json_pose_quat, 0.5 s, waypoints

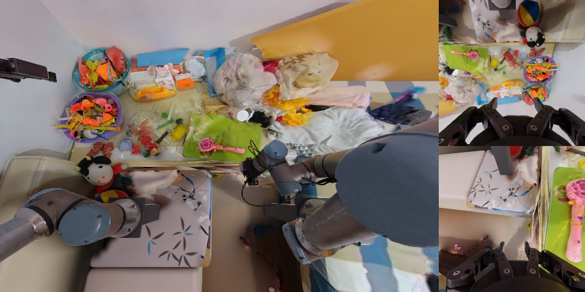R 188 -135 589, -19 23 -95, 98 15 -16, 53. L 378 484 1093, 48 2 -88, 0 100 3, 88. Camera 73 2 1429, 32 0 -95, 0 -100 0
{"right": {"position": [0.188, -0.135, 0.589], "rotation": [0.150, -0.651, -0.743, -0.026], "gripper": 0.053}, "left": {"position": [0.378, 0.484, 1.093], "rotation": [0.246, 0.002, 0.969, 0.013], "gripper": 0.088}}

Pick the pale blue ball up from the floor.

{"right": {"position": [-0.014, -0.150, 0.523], "rotation": [0.033, -0.562, -0.811, 0.161], "gripper": 0.052}}
